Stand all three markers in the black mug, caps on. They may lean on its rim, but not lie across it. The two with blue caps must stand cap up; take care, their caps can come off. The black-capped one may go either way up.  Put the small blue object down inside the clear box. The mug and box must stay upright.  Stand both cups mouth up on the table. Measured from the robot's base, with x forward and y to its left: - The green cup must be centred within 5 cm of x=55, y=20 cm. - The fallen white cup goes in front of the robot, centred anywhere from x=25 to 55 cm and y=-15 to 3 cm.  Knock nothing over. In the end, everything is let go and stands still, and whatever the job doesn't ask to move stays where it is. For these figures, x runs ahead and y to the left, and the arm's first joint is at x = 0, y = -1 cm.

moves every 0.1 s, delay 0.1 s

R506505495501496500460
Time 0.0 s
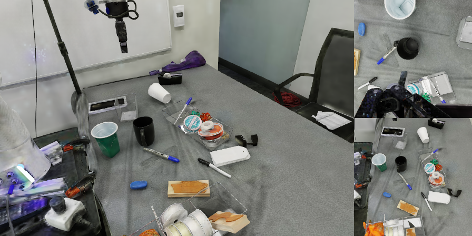C535 R445569454499599485474515595088e357477387

R512510491501491501460
R521518483502485502460
R529524476503480502462
R527522477502482502471
R528523475502481501480
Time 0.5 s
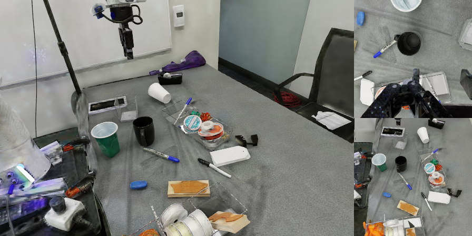C535 R451574450499599488459511591049e359477387

R529523475502479501490
R525519479502482500500
R527521476502481500500
R529523474502479500500
R526520477501481500500
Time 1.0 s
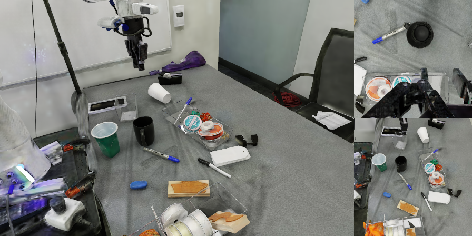C535 R459581444500600491442507581038e363477387

R528523475501481500500
R530524474501480500500
R528523476501481500500
R530525474501480500500
R531526473502480500500
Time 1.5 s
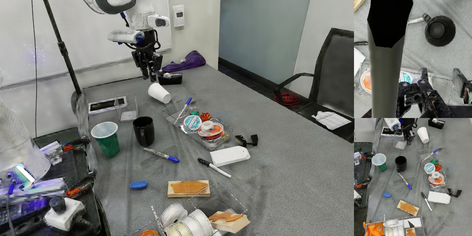C535 R470590435500600494423504564038e371478388

R530526474502481500500
R531527474502481501500
R531528475503481501500
R532528476503481501500
R535528476503481501500
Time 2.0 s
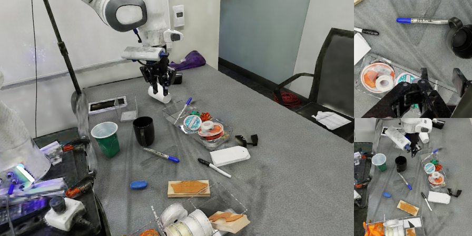C535 R479601425501600496410502544038e379480389

R537528476503481501500
R538528476503481501500
R530521483503486501500
R531521482503486501500
R532522481503484501500
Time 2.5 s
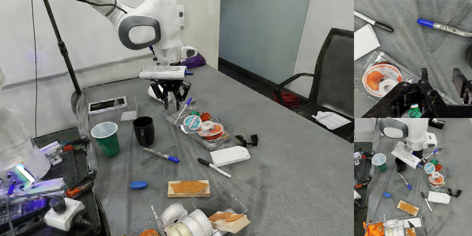C535 R489610416499600498403500525038e390483391

R534522480503483501500
R537525476503481501500
R539526474504480501500
R536523478504482501500
R537523478504480501500
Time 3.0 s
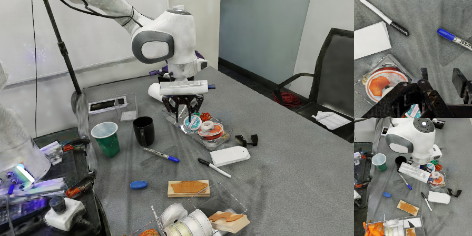C535 R499619407497600501400497503038e401488390

R538523479504478502500
R532519484504482502500
R532520482505481502500
R533520480505478503500
R526514485505482503500
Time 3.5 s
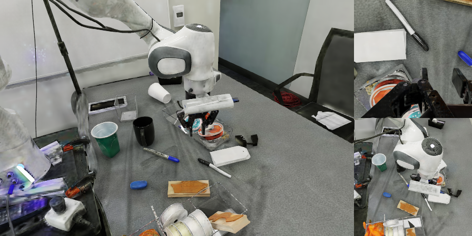C535 R508626399496600502402497481038e411495388

R528515483505481503500
R530516482506478503500
R533519479507475503500
R536522476507473504500
R535525476507474503500
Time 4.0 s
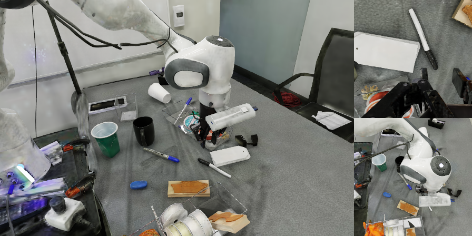C535 R518632390492600506412496453038e421504383

R533525479507476503500
R528523483506479502500
R521516490504486502500
R516514493503489501500
R512512495502490501500
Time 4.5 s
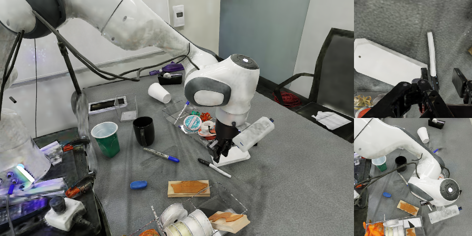C535 R526640384489599510424498435038e429514378

R509511496502490501500
R507510495502491502500
R507509495502492502500
R506509494502493502500
R506509494502494501500
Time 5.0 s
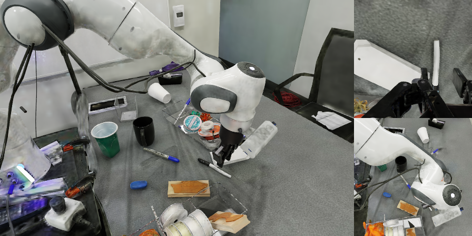C535 R528644383488599511430499429038e431519376

R506509494501494501500
R505506495501495501500
R504503497501496501500
R503501498501497501500
R501499498501497501500
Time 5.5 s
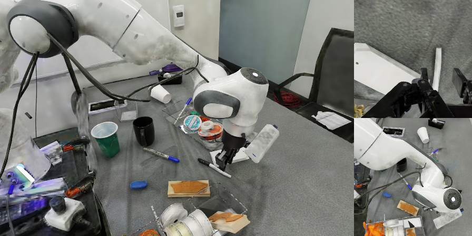C535 R530647382488599511433500426038e433522375

R501499498
R500499498
R500499497
R500499497
R500499497
R500499498
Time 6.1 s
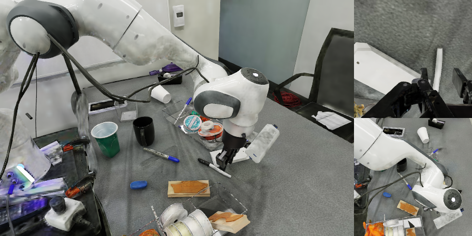C535 R530647382488599512434501425038e433522375

R501499498
hold
hold
hold
hold
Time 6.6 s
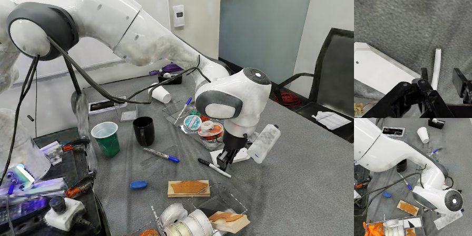C535 R530647382487598512435501424038e433523374

hold
hold
hold
hold
R498513500499501500489
R496525499499501500489
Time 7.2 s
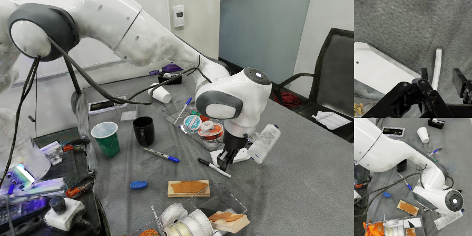C535 R530647382487598512435500424036e434524374

R496530499499501500491
R499529499
R502522499
R504515499
R506509499
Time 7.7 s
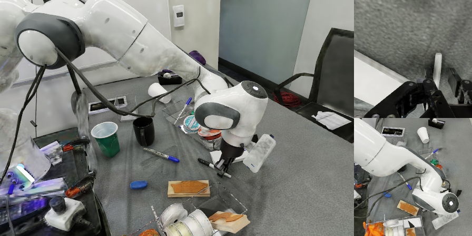C535 R527656382485598512435499424027e435527374

R500500500500500500500
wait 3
R502502500500500499500
R504504500500500498500
R504504499
R504504499
R504504500
R504504500499500498473
R504504500499500498473
R504504500499500498476
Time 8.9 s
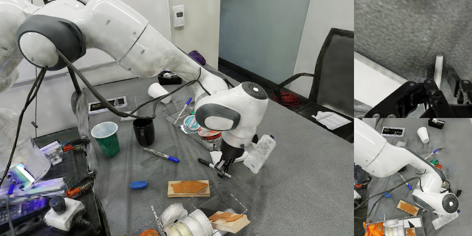C535 R528656382485598512435499424015e435528374

R503504499500501498485
R503504499500501498490
R503504499500501498490
R503504499500501498490
R503504499
R503504499
R502504500
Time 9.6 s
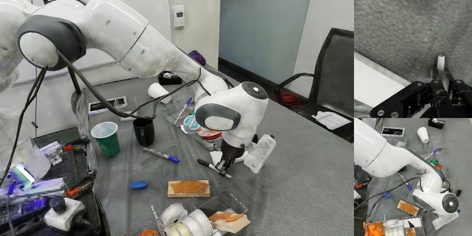C535 R528656382485598512435499424010e435528374

R502504500
R502504500
R502504500
R501504500
R501504500
R501504500
R501504501
R501504501
R501504501
R500494501
R500483501
R497472502497502498490
R492461504494503497490
R483449507487506495490
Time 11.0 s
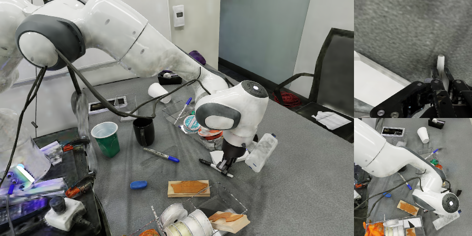C535 R530653382488599511435501424010e434525376

R473440511481508493490
R464436514477510492490
R458435514476511490490
R452437513476512489490
R448440512477512488490
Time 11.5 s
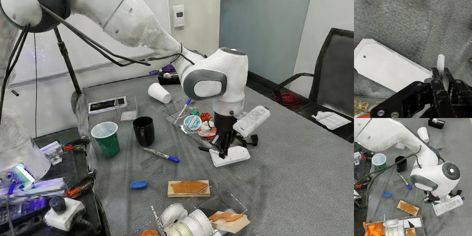C535 R526635388499599487428491431010e424509385

R443444513478512488490
R440447515478513488490
R440454516480512488490
R441460515482511489490
R444465512485511491490
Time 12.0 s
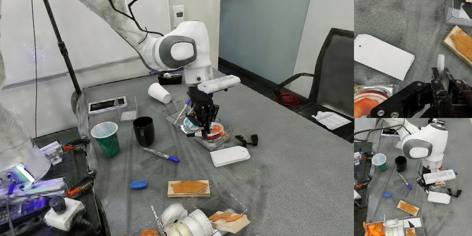C535 R511621396511591460419485443010e409495396

R446467510486511491490
R447467509485511491490
R448467510485510491490
R448467512485510491490
R450466514485509490490
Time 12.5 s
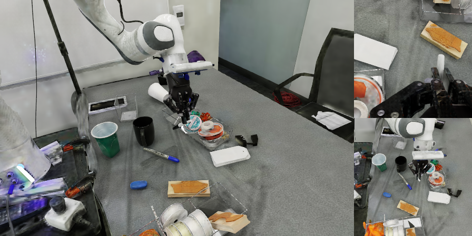C535 R496613404515581444413483453010e398489401

R451465514485509490490
R452465514485509490490
R453464514485509489490
R454464514484508489490
R465471507488506491490
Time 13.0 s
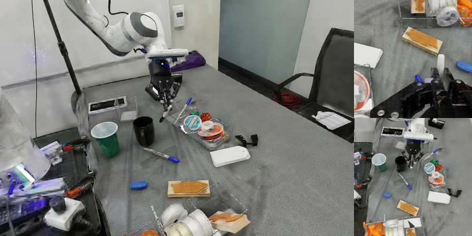C535 R481604412517568429408485464010e391486405

R466472508488506491490
R466471508487507490490
R463468511486508489490
R463471516485507489490
R467475517485506489490
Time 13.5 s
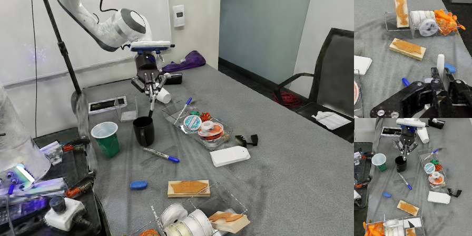C535 R468598418518555418405488471010e388487409

R472481515487506489490
R478486512488506491490
R484493508490505492490
R489497505492505493490
R492499503493505493490
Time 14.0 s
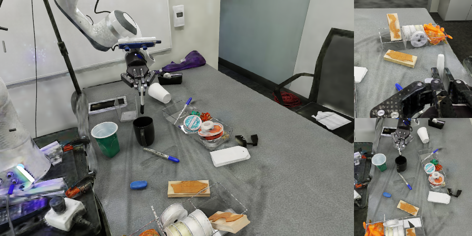C535 R461596424520544412404492474010e387489414

R493498502494504494490
R493497502494504494490
R493496503494503494490
R493495503494503494490
R495493502495503495490
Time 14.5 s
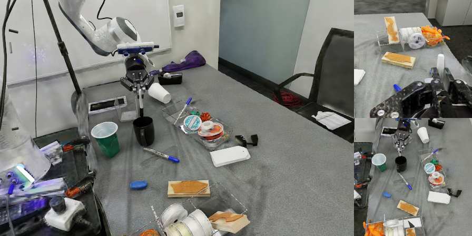C535 R459599425520538410403494477010e389492419

R496491501496503495490
R498489499497503496490
R498488499498502496490
R498487498498502496490
R497487498498502496490
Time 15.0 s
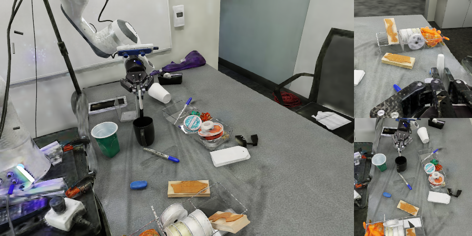C535 R458600426520537409403495477010e390493421

R497487498498502496490
R497487498498502497490
R497487498498502497490
R497488498498502497490
R497488497498502497490
R497488497498502497490
R497488497498502497490
R497488497498502497490
R497488497498502497490
R497489498498502497490
R498491499
R498494500
R499496499
